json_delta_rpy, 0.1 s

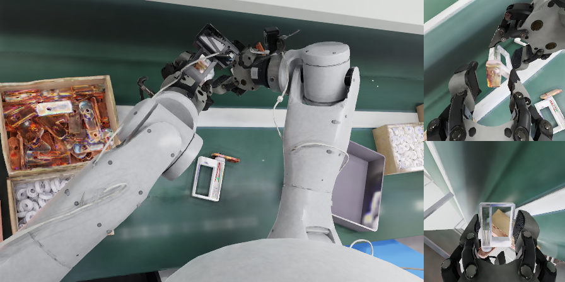R 484 -128 110, 38 53 -76, -73 -33 -59, 62. L 446 -76 156, 66 -49 -56, -63 -78 -6, 46. Camera 143 207 840, 23 -39 -89, -10 -92 38

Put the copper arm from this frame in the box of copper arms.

{"right": {"grip": 0.18}, "left": {"position": {"x": 0.4, "y": 0.2, "z": 0.0}, "grip": 0.02}}
